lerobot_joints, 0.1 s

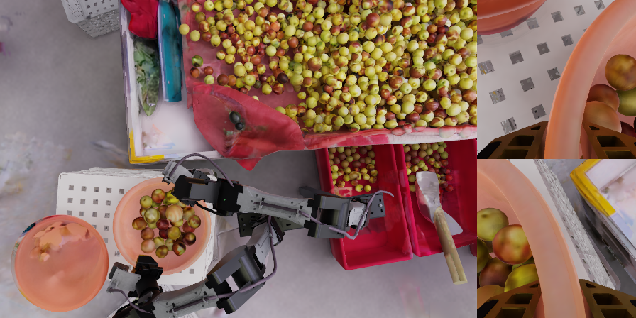R joints 72 122 95 -23 -3 25, 156 401 221, 13 63 -77, 78 -54 -31, 19. L joints 110 110 84 -53 36 47, -53 543 230, 49 35 -80, 80 -55 24, 21. Camera 204 241 1312, 1 -3 -100, -13 -99 2
{"right_j1.pos": 72.2, "right_j2.pos": 122.3, "right_j3.pos": 94.7, "right_j4.pos": -23.0, "right_j5.pos": -3.0, "right_j6.pos": 24.6, "right_grip.pos": 20, "left_j1.pos": 110.4, "left_j2.pos": 110.5, "left_j3.pos": 84.4, "left_j4.pos": -52.9, "left_j5.pos": 36.1, "left_j6.pos": 47.3, "left_grip.pos": 22}

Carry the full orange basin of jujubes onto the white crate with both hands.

{"right_j1.pos": 72.3, "right_j2.pos": 122.8, "right_j3.pos": 94.0, "right_j4.pos": -22.9, "right_j5.pos": -2.4, "right_j6.pos": 25.1, "right_grip.pos": 0, "left_j1.pos": 110.5, "left_j2.pos": 111.4, "left_j3.pos": 84.5, "left_j4.pos": -53.4, "left_j5.pos": 38.1, "left_j6.pos": 48.1, "left_grip.pos": 0}
